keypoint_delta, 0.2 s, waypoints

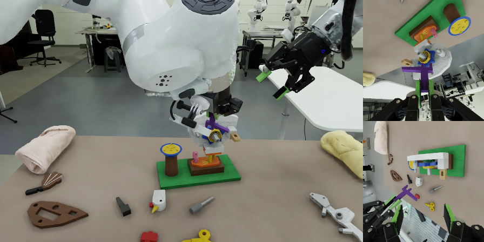R 233 226 645, -67 74 2, 74 67 11, 71. L 80 268 573, 13 79 60, -89 -18 42, 14. Camera 541, 0 45 89, 100 0 0

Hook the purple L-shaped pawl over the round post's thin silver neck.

R505490513516525511518502532 L491488549506524465484513484
